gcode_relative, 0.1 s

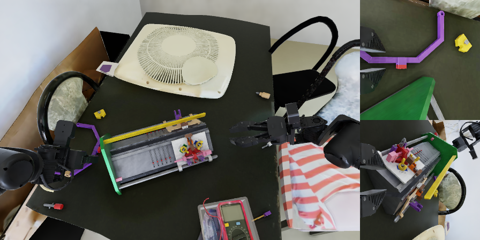R 494 -163 115, 24 87 -42, 96 -26 0, 36. L 510 375 41, 43 -3 -90, -25 -97 -9, 29. Camera 142 78 750, 57 -8 -82, -13 -99 0

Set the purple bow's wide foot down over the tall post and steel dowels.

T1 G91 G1 X0.0 Y0.0 Z0.0 A0.0 B0.0 C0.0 S37.0
T2 G91 G1 X1.7 Y-0.1 Z-2.6 A0.0 B0.0 C0.0 S29.7
